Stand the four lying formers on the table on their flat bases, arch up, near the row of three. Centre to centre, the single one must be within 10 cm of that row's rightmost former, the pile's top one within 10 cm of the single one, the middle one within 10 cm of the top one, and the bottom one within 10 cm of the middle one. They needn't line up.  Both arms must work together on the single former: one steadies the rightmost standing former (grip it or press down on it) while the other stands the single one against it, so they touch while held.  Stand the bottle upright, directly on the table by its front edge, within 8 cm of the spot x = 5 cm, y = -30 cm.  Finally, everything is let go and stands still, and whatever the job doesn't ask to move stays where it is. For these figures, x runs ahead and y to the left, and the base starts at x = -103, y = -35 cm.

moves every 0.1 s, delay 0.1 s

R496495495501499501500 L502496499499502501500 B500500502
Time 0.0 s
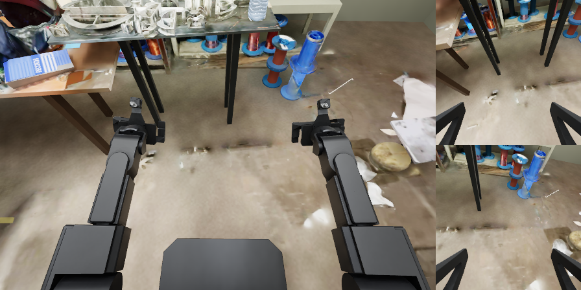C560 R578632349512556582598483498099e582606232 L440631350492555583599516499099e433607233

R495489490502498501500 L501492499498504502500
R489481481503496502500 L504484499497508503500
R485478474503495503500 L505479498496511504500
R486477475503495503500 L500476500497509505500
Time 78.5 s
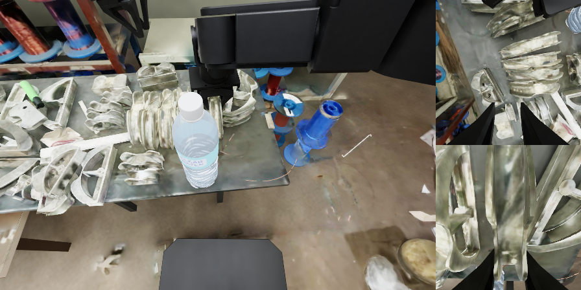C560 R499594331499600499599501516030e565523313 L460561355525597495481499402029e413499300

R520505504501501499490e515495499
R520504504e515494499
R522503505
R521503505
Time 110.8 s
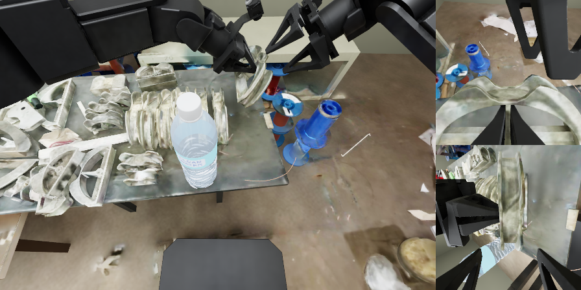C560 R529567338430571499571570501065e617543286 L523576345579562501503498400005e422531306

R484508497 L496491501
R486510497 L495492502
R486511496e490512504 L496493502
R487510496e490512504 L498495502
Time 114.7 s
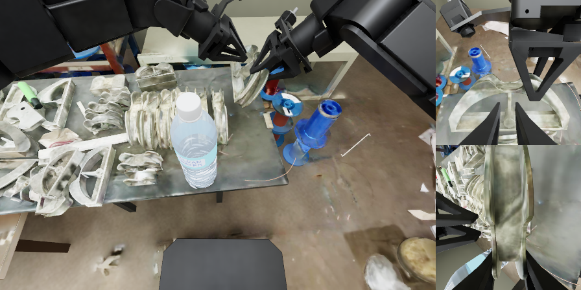C560 R522575336433574496574568501030e611547290 L513566347580559503503500400017e414526302

R498490501503499490490 L464497500499500501512
R495488500504498490490 L459496504500499501508
R495489500504498489490 L457494507e477498485
R496491498503498487490 L458495508e480499486
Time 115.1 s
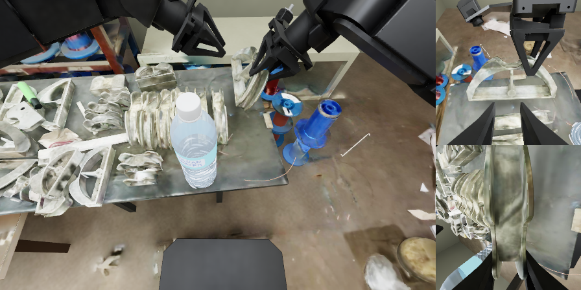C560 R521574335444583497583556502030e608541294 L501563345580560500499501400029e406523298

R496491499503498488490 L461497509499497500500
R495489499504498486490 L464501510498496502500
R496490498504498483490 L468499509498497502500
R495488498504497481490 L478499507
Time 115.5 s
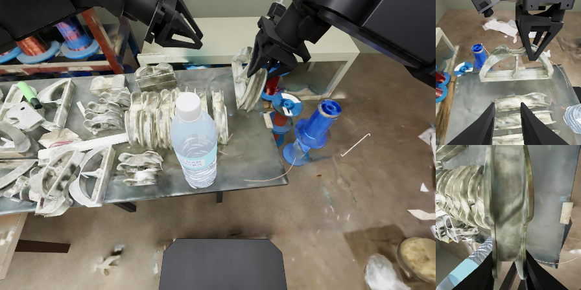C560 R520573333462593497593538504030e602531301 L490559347581559500500500400029e402522295

R494488498504497481490 L486503506500497501500
R496489499504498481490e469447516 L491507502
R496490499504498481490e467445513 L492509500
R499492501504498483490 L492509500
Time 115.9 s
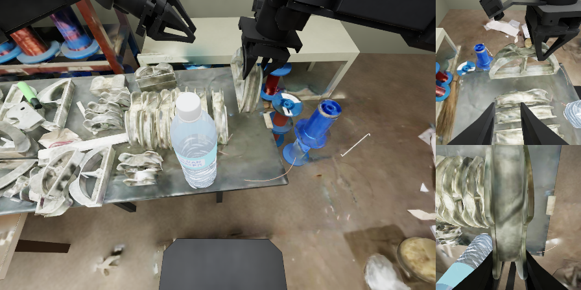C560 R518571330488599497599512510030e591516307 L489558349581559501501501400029e401521294

R498495502503499487490 L492508500
R501503503502501492490 L494507500
R502507506502502495490e490489501 L497506500
R503511507502502498490e495497501 L498505499
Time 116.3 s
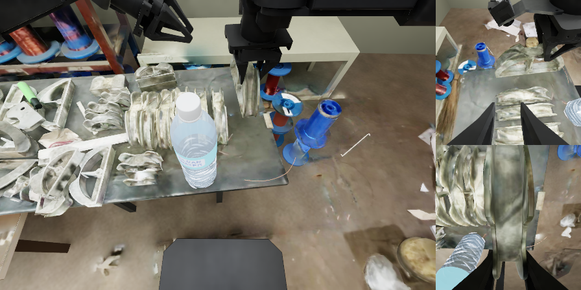C560 R517572329499600500599501513030e583507309 L487559349580559502502501400029e400521294

R503512507 L499503500
R500519508
R498529505
R497538501
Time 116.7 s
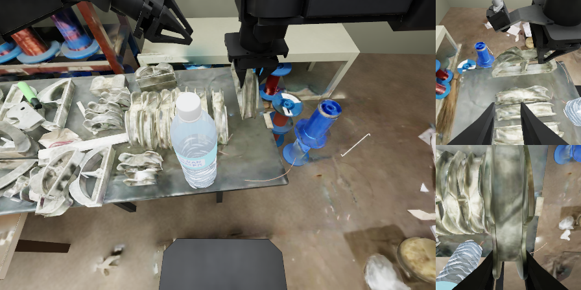C560 R517579330501600501599499512030e581510310 L487559349580560502502500400029e400521293

R497535502
R499524504
R501519504
R501517505
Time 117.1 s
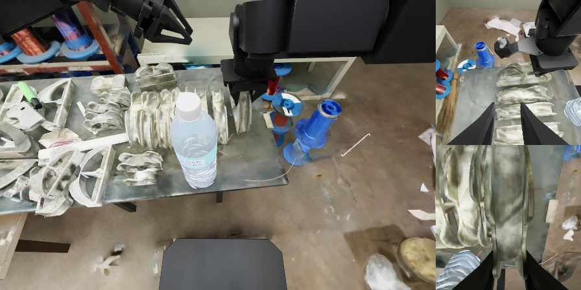C560 R516589329501600500599499512030e580519311 L487559349580560502502500400029e400521293

R502516505
R502515504
R502509504
R502507504
